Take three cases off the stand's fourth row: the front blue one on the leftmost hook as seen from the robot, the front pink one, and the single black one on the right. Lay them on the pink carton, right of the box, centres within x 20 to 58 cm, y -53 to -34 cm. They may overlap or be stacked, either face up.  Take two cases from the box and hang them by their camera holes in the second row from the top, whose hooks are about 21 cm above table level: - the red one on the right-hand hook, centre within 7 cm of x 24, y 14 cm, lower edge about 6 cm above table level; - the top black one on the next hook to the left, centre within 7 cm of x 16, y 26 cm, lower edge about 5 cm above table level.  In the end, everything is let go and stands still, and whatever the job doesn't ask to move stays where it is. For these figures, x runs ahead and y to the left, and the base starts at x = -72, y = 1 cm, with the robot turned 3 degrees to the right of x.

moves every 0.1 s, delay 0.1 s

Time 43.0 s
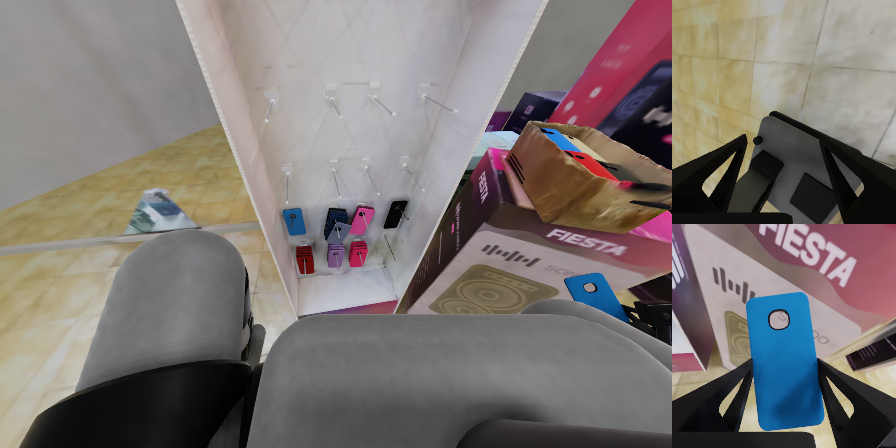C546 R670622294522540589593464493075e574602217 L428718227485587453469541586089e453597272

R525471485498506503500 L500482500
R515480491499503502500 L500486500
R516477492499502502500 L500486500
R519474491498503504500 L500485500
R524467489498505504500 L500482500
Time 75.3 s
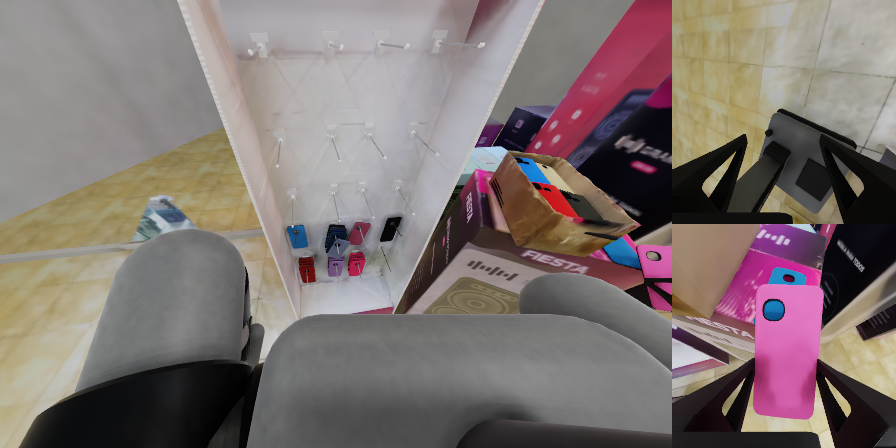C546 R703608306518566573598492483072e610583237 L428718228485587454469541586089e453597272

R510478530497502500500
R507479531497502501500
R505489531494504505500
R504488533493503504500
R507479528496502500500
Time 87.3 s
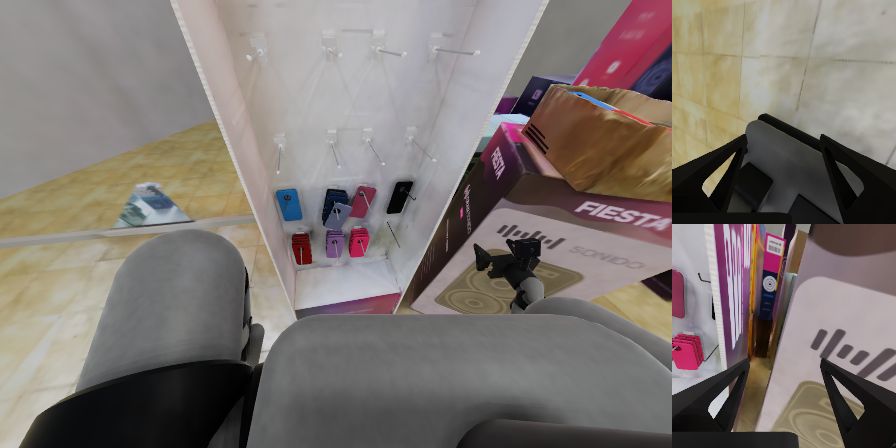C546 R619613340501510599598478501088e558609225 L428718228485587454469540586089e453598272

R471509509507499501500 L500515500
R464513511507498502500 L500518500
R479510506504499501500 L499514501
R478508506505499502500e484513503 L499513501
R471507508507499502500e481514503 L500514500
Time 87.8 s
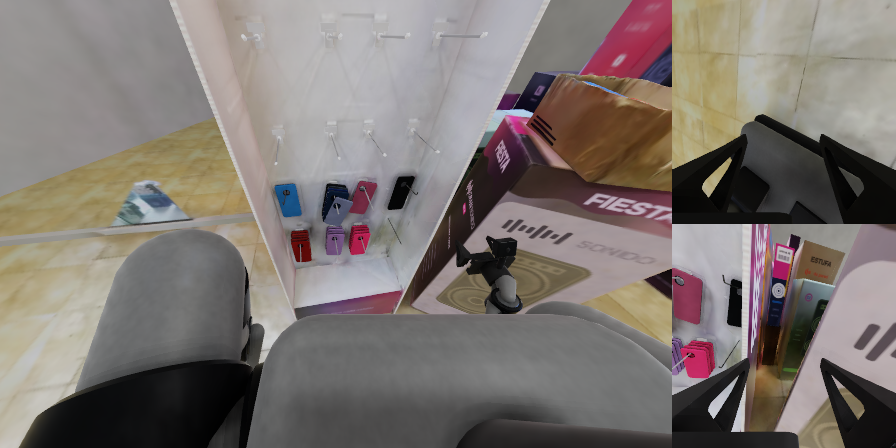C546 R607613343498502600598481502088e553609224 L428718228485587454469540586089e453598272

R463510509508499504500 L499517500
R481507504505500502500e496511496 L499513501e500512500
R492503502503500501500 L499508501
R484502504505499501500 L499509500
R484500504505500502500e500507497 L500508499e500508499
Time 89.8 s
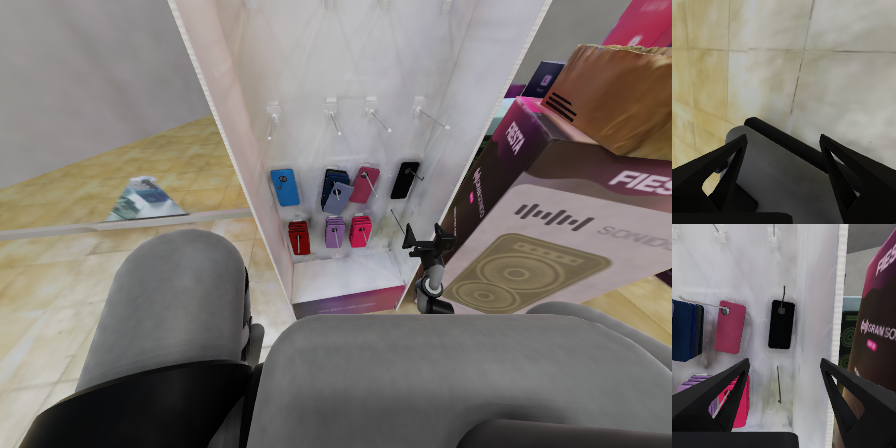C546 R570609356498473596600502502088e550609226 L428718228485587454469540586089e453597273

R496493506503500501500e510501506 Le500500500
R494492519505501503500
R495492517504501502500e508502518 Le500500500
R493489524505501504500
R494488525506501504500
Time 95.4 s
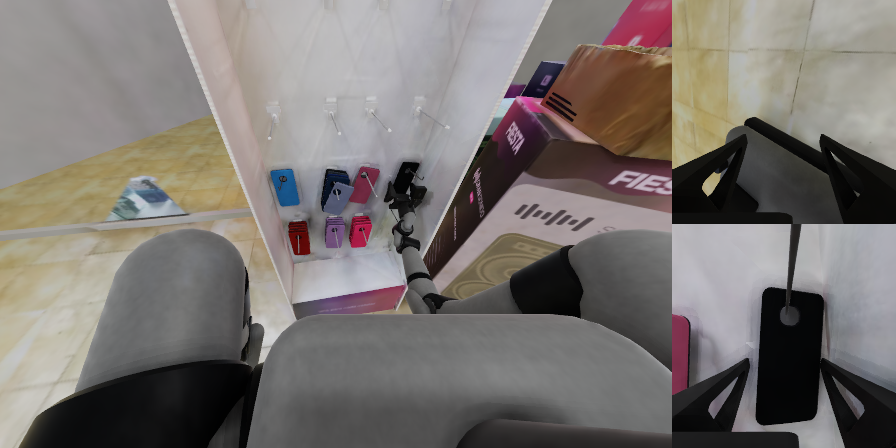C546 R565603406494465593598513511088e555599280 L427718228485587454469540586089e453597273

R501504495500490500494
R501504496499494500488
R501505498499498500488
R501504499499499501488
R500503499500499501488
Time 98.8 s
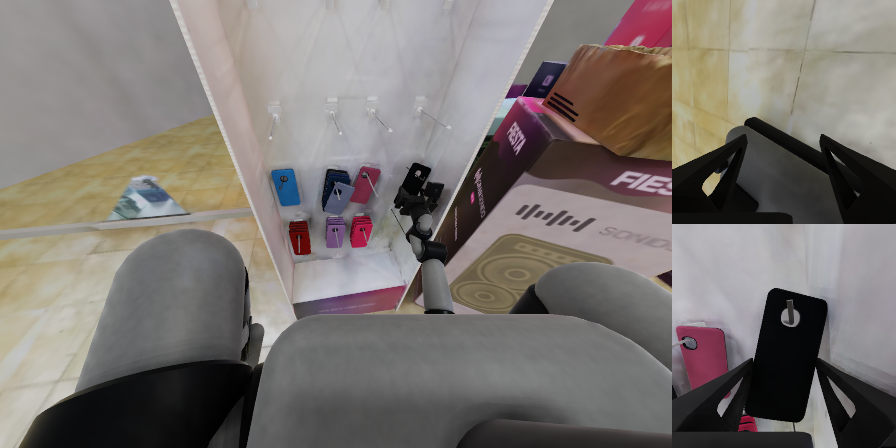C546 R568597387499490599599515503077e557609253 L427718228485587454469540586089e453597273

R504496477496503500500
R503496480
R503496482
R503496482499501500504
R503490480500501500500e507501483
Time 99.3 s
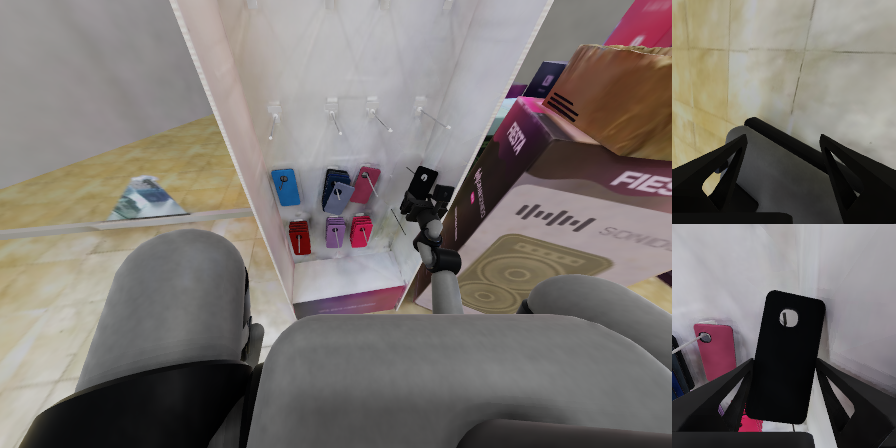C546 R570594375501495600599514500076e558611242 L427718228485587454469540586089e453597273

R502486479502501500500e508500482
R502489477505497497500
R502495476506494494500
R504502471505490490500 L500491500
R503506467505487488500 L500482500
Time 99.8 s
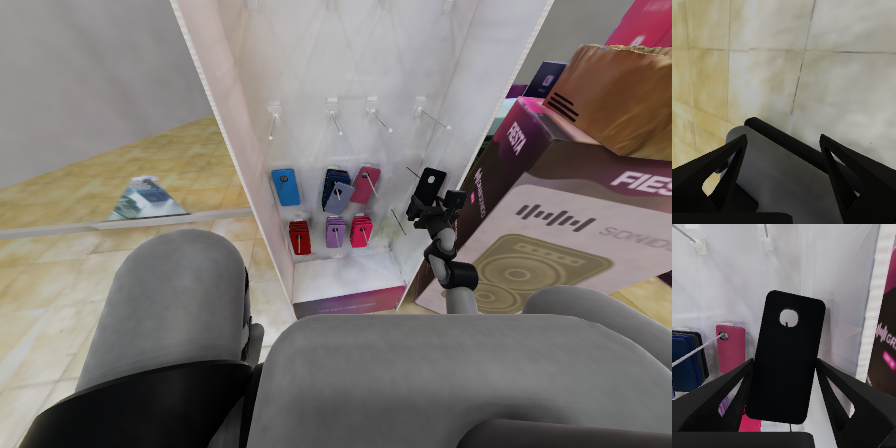C546 R570590365494489599599508507076e562609232 L427718228485587454469540586089e453597273

R506507464503489488500 L500477500
R507506465500490490500e521463465 L500477500
R508502471500492492500e520467473 L500480500
R513501473499493491500 L500481500
R519500472498494491500 L500482500
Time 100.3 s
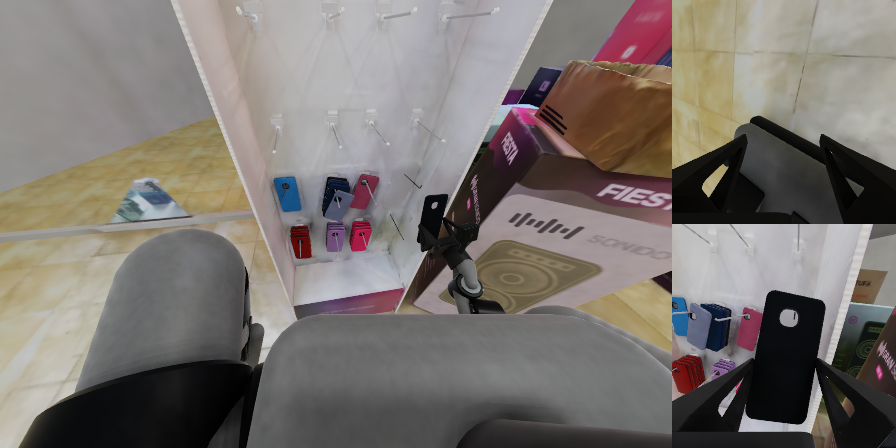C546 R574601348474488596596488525076e571605215 L427718228485587454469540586089e453597273

R523501471498495491500 L500481500
R525499476497497493500 L500481500
R530497481496499494500 L500481500
R532493483497499494500 L500482500
R520495489498500496500 L500487500
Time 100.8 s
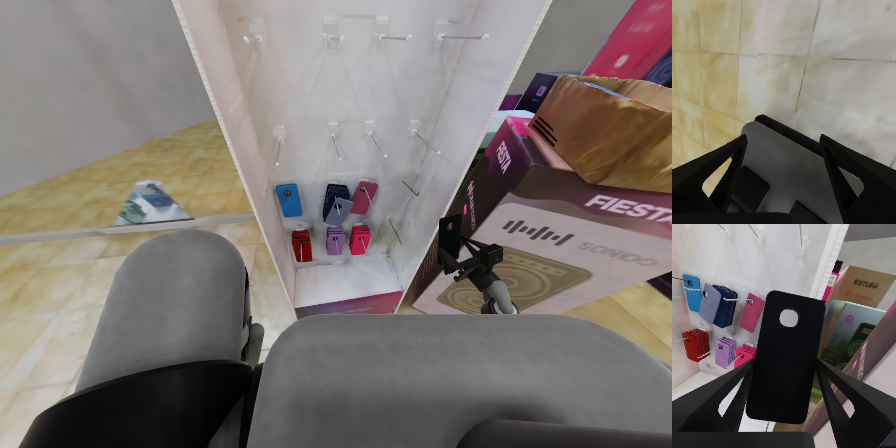C546 R588609336467497594592477532076e575600207 L427718228485587454469540586089e453597273

R521495490497501497500 L500487500
R528494488496501497500e493486499 L500485500
R537492486495502495500e492485501 L500483500
R524492491498502498500 L500487500
R523489492498502499500 L500487500
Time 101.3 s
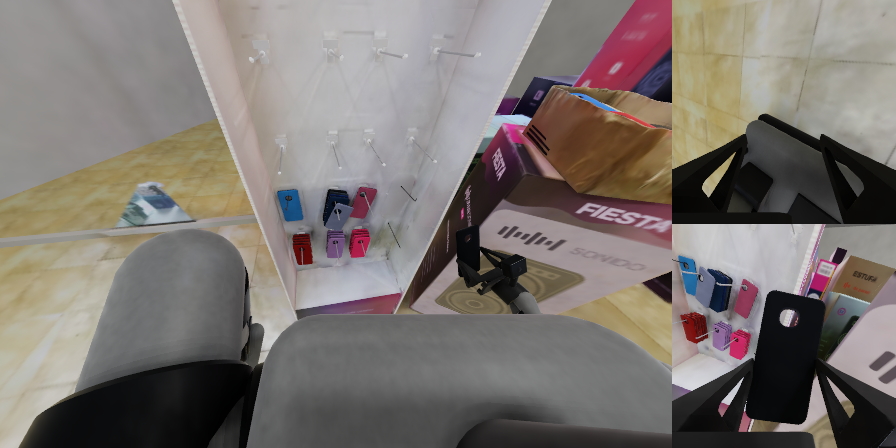C546 R601615330467507594590472533076e574599206 L427718228485587454469540586089e453597273

R529489489497503498500 L501485500
R536488486496504497500e491487506 L500483500
R522491491497502498500e485495510 L500487500
R523489492498503499500 L501487500
R528488489497504498500 L500485500
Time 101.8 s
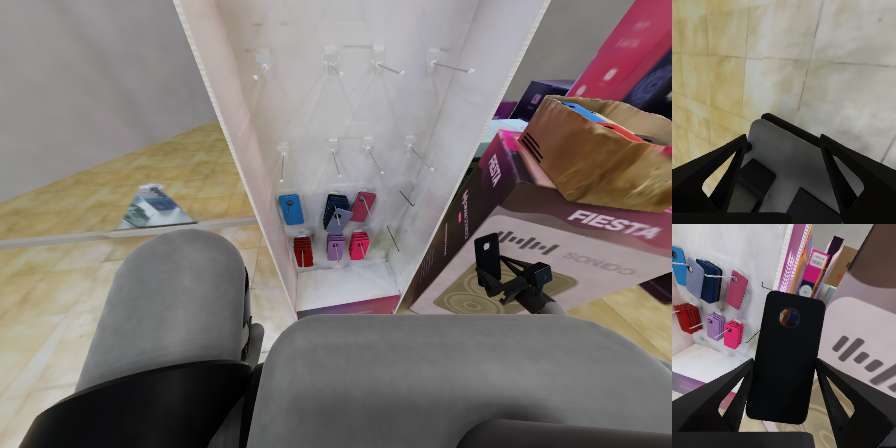C546 R614617324471514595590471532076e572600208 L427718228485587454469540586089e453597273

R536487484496505498500e495487508 L500483500
R521488490497502499500e490494512 L500487500
R522487491498504499500 L500487500
R527487487497504499500 L501486500
R534485483496505499500 L501483500
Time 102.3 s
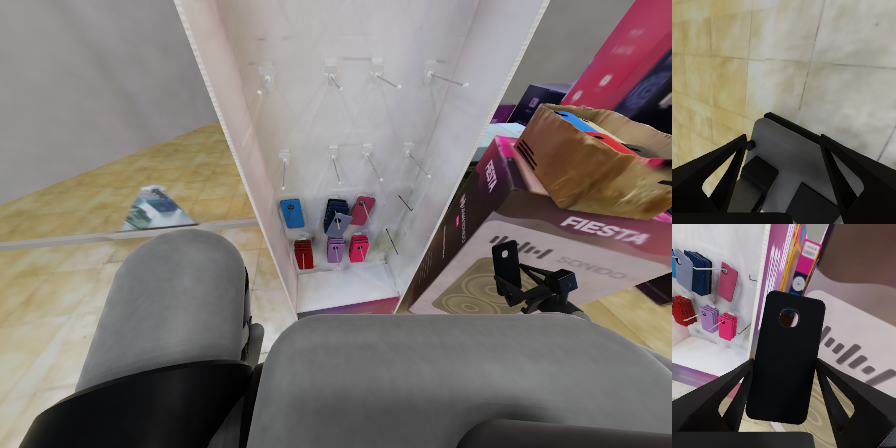C546 R628619317477522595591471529076e571602211 L427718228485587454469540586089e453597273

R521487490497503499500e494493514 L500487500
R519485491498502499500e491495518 L501487500
R525484488498504500500 L500485500
R532483482496506500500 L500482500
R520486489497503499500 L501487500
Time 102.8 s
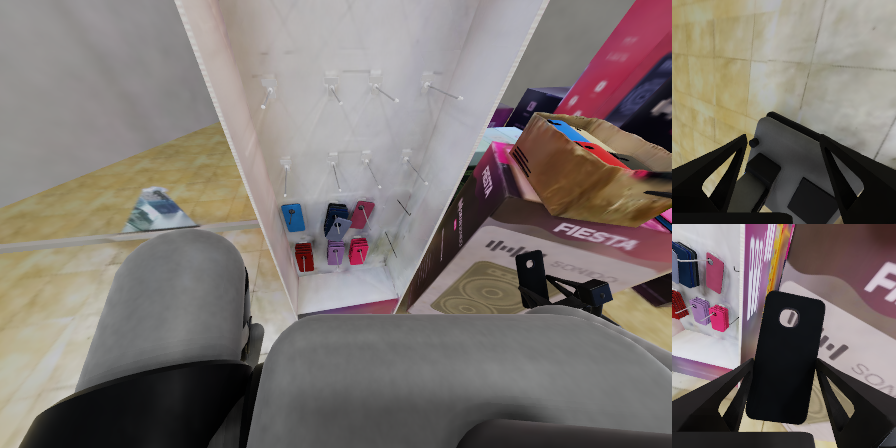C546 R640621309484529594593472525076e571603214 L427718228485587454469540586089e453598273

R518485490498503500500e499491513 L500487500
R524483486498504500500e500490516 L500486500
R531480482497506500500 L500483500
R519486489498503500500 L500487500
R519483490498503500500 L501487500
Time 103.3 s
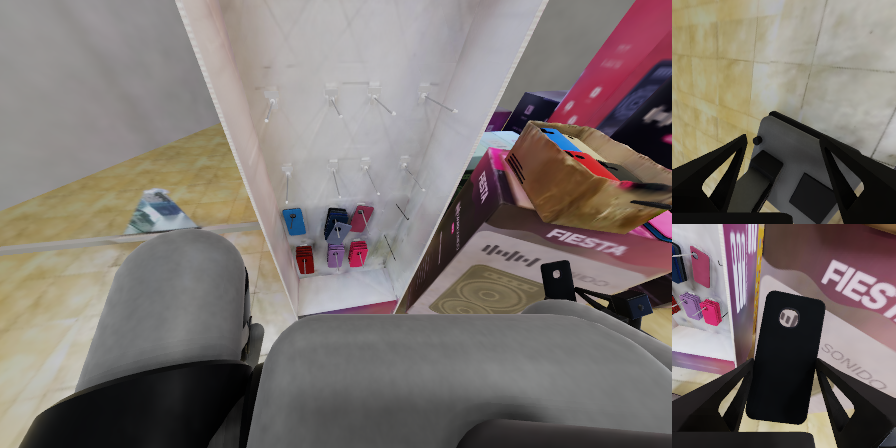C546 R651620301489534593594473521076e574603217 L427718228485587454469540586089e453597273

R523481487497504500500e507485510 L500485500
R529477483496505500500e509482511 L500482500
R518482492498503500500 L501487500
R518482492498503500500 L500487500
R523480488497504501500 L500485500
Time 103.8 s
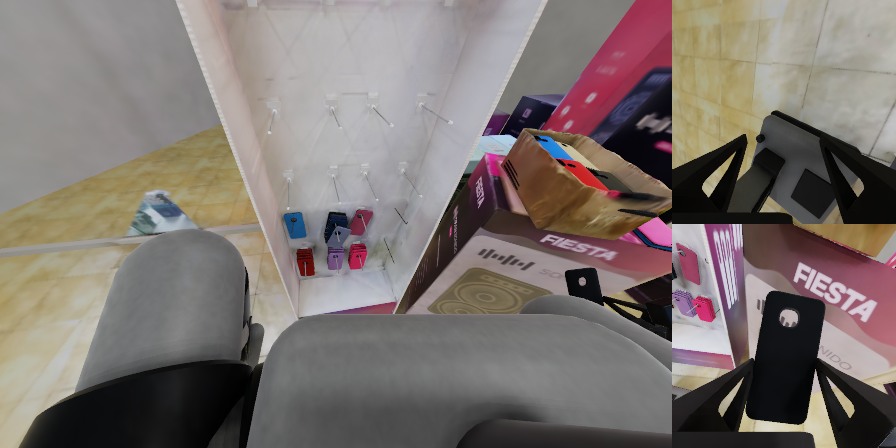C546 R661619296493539592595476517076e578602219 L427718228485587454469540586089e453597273

R529475485497506501500 L500482500
R519480493498503500500 L500487500
R518479495498503500500 L501487500
R523477493497504501500 L501485500
R529471491497505501500 L500482500
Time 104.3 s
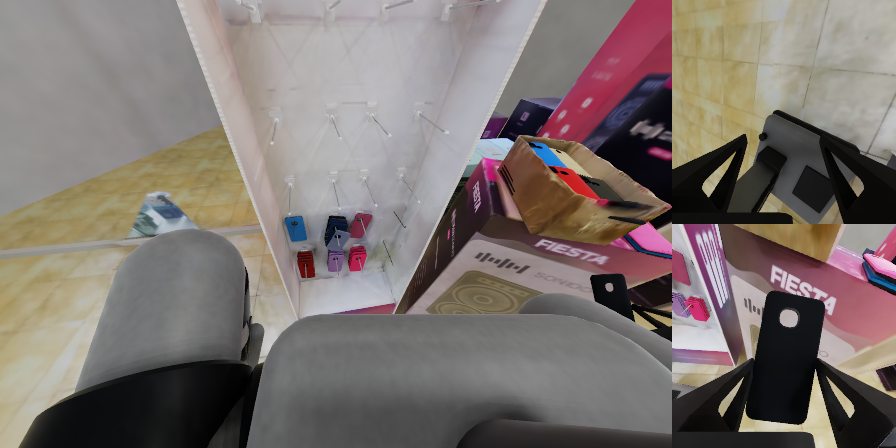C546 R672616289500544590597479511076e584599220 L427718228485587454469540586089e453597273

R519477496498503500500 L500487500
R518478501498503501500 L500487500
R523477501497505502500 L500485500
R528470502497505502500 L500482500
R519474503499503500500 L500487500
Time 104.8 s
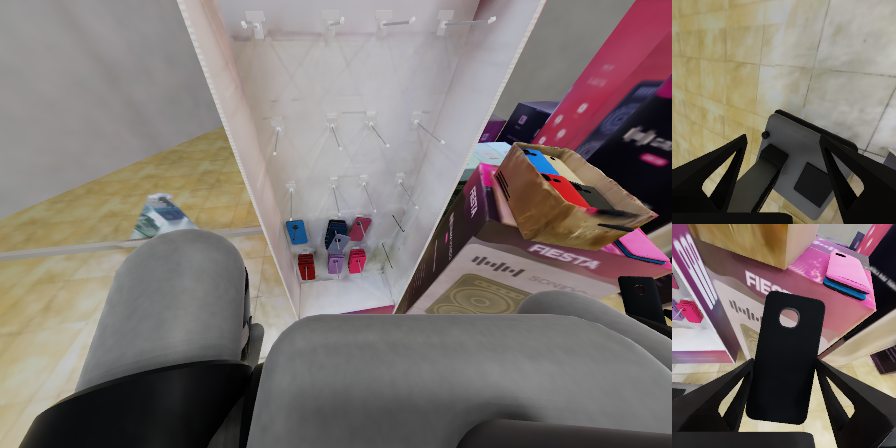C546 R682613288503548588598483506076e591596221 L427718228485587454469540586089e453597273

R519476509498504501500 L500487500
R522479512496505503500 L500485500
R527473517496505502500 L500482500
R518476515498503500500 L500487500
R515481518498504501500 L500493500
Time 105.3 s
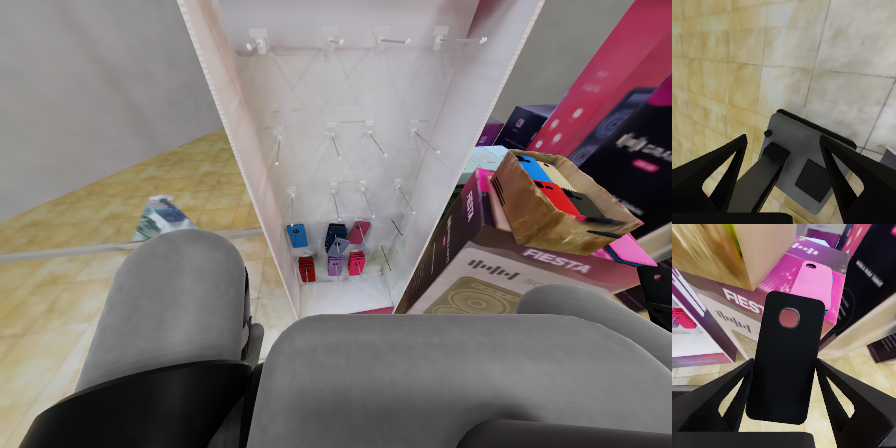C546 R692608293507553585599486501076e600591227 L427718228485587454469540586089e453598273

R518487521496505503500 L500497500
R521484528495505503500
R516481522497503500500
R513484524497503501500
R515492526495506503500
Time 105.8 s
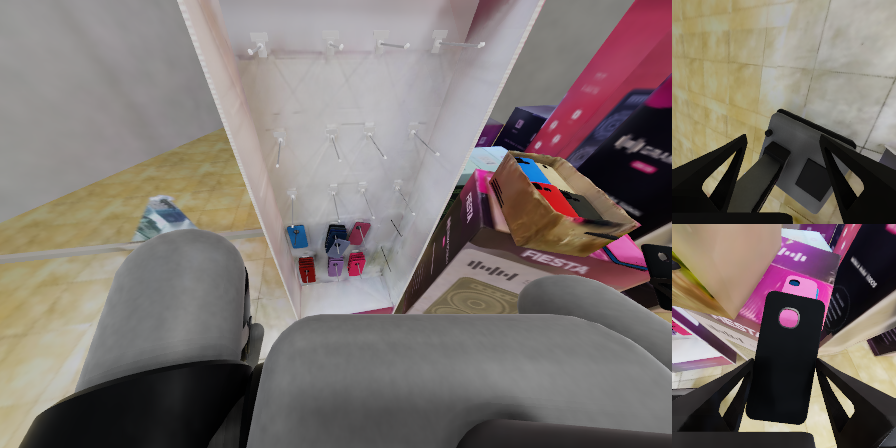C546 R699602303509559580600491496076e609583234 L427718228485587454469540586089e453597273

R516490532494506503500
R513484524497503500500
R511483525497503500500
R510491528494506503500
R508491531493506503500
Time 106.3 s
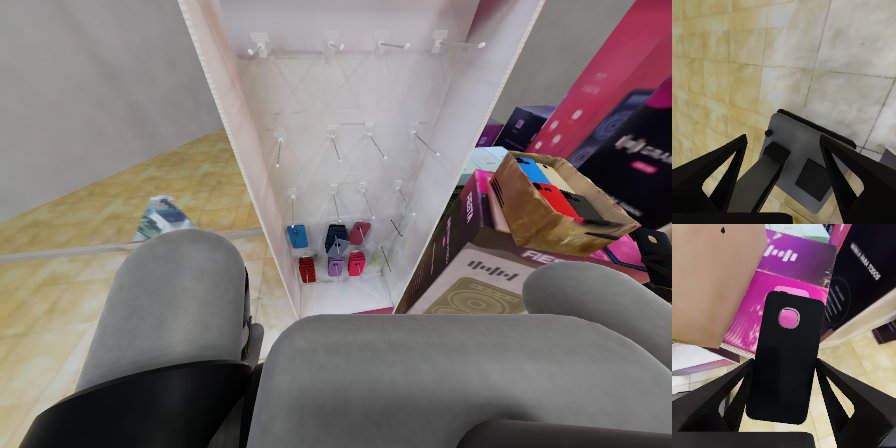C546 R704602317509569572599499488076e617574246 L427718228485587454469540586089e452597272

R510482524497504500500
R507482520497504499500
R504489516496505501500
R502491515496503501500
R504489512497503500500
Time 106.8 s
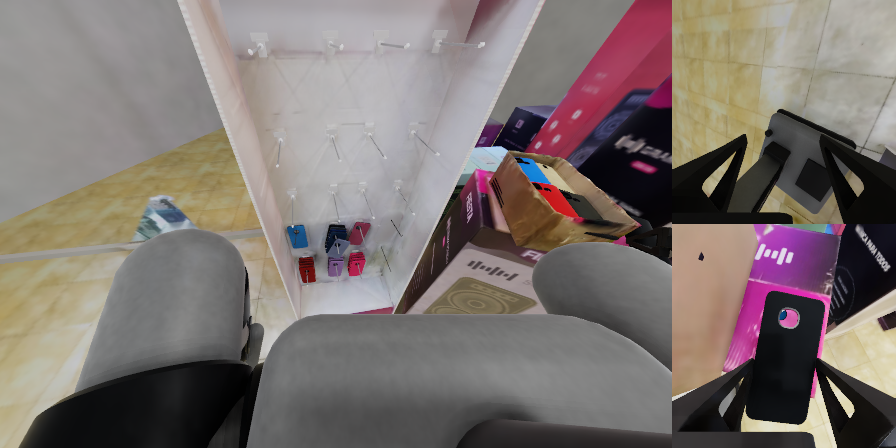C546 R705597327511574566599501483076e620565254 L427718228485587454469540586089e453597273

R504490510498503499500
R503491508499503499500
R503495506498503500500
R502496507498502500500
R503493507498502499500
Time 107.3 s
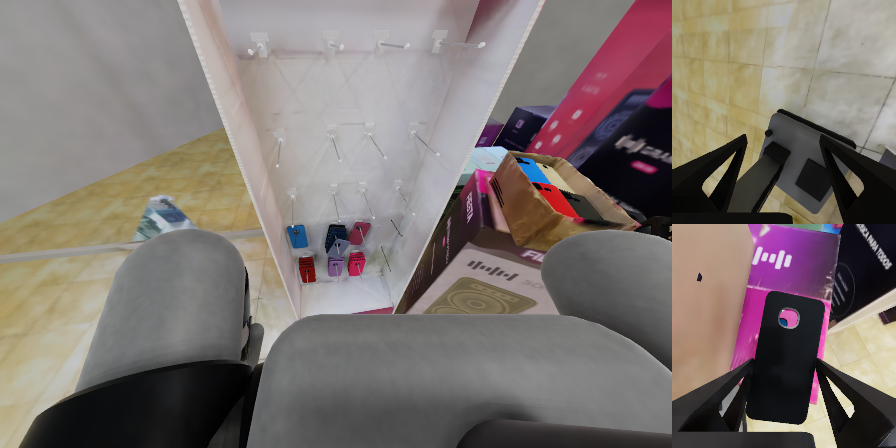C546 R705595332511577562598502480076e621559260 L427718228485587454469540586089e453597273

R503492506
R503494503
R503497500
R503499499
R503499499
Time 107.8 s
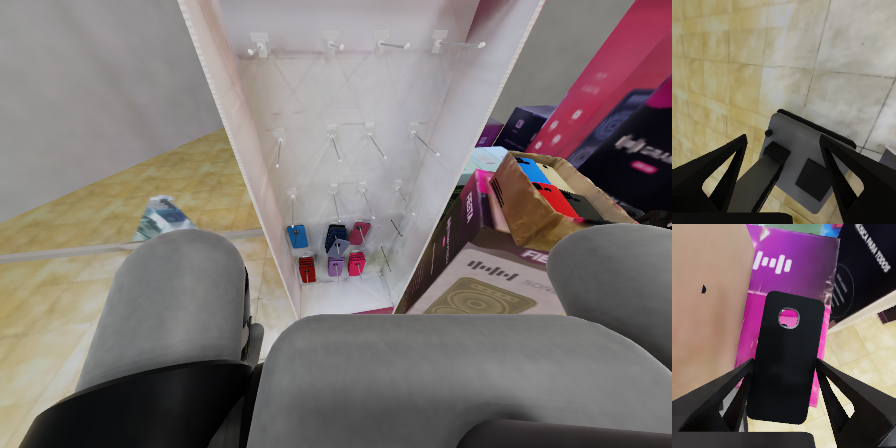C546 R705593334512578562598501479076e622557261 L427718228485587454469540586089e453597273

R503499499
R503498500
R503498500
R502498500
R502498500
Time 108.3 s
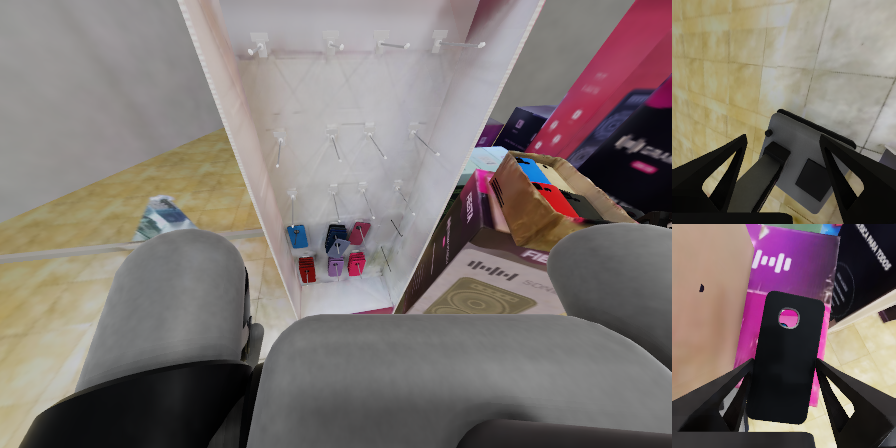C546 R705594333512578561598502479076e622556262 L427718228485587454469540586089e453597273

R502499499
R503499500
R503499500
R503498500
R502498500
R502498500
R502498500
R502499500
R502499500
R503499499
R503499499
R502499500
R502498500
R502499499
R502499500
R503499500
R503502500500499499500
R502504500501497499500
R501504501501497499500
R500505502501496500500
R499507501501496500500
R499506502502497500500
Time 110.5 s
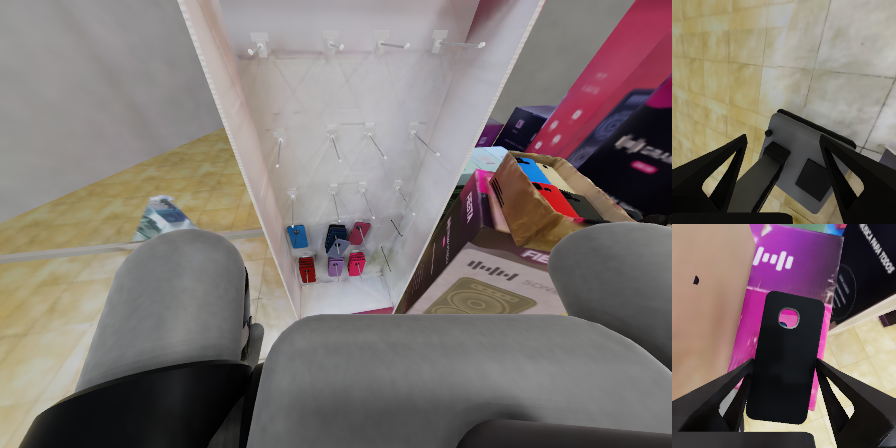C546 R706596333510578562598501483076e622556262 L427718228485587454469540586089e453597273

R499505503502497500500
R499507502
R498506502501498500500
R498505504
R499506503
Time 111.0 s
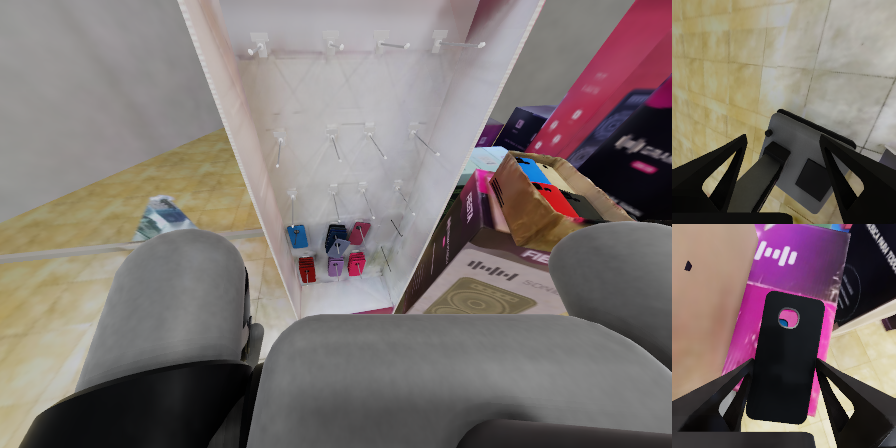C546 R706599333509577563599500486076e621557262 L427718228485587454469540586089e453597273

R499508501
R499507503
R500506502
R500506502
R500508502
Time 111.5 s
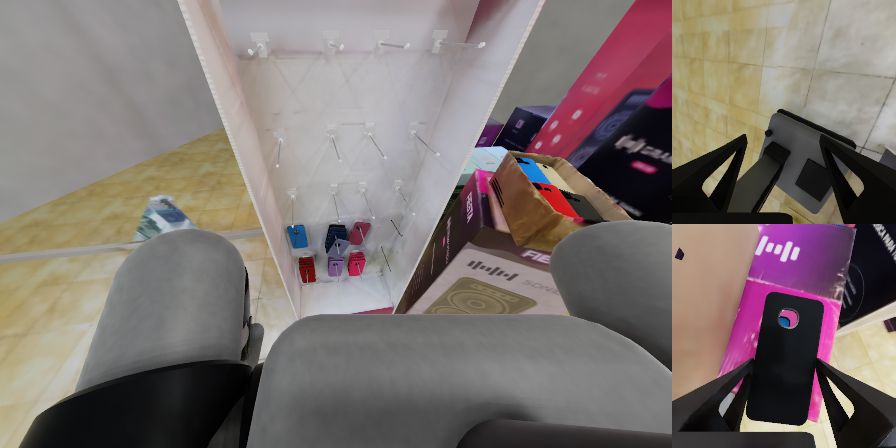C546 R705602333508577564599501487075e621557263 L427718228485587454469540586089e453597273

R500509501
R500509501
R501506501
R500504501500501500504
hold
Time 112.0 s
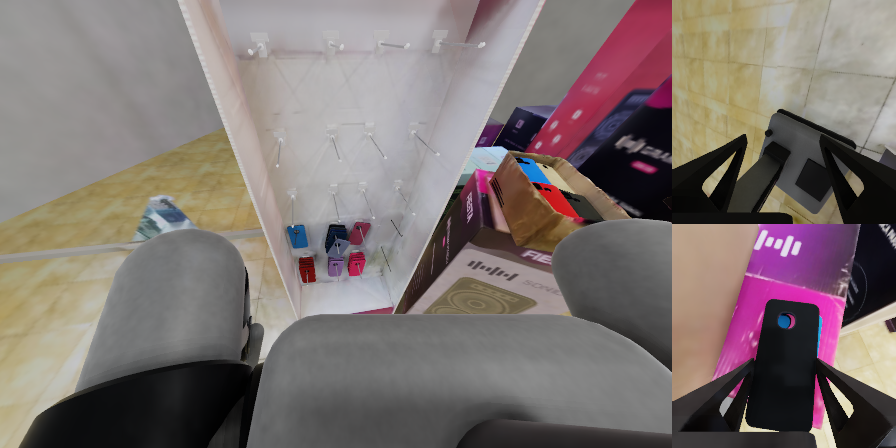C546 R705604333507577564599501487074e621558264 L427718228485587454469540586089e453597273

hold
hold
hold
hold
hold
hold
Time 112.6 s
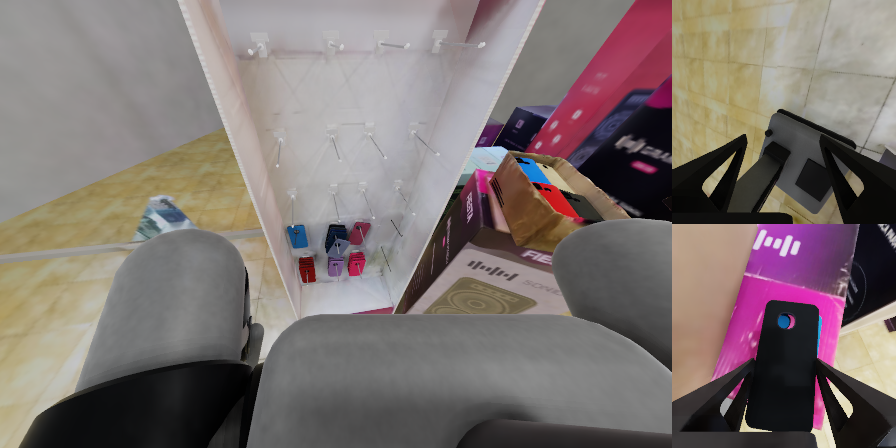C546 R705605334508577564599501487074e621558264 L427718228485587454469540586089e453597273

R500500500500500500516
R500500500500500500516
R500500500500500500511
R501498500
R501498499
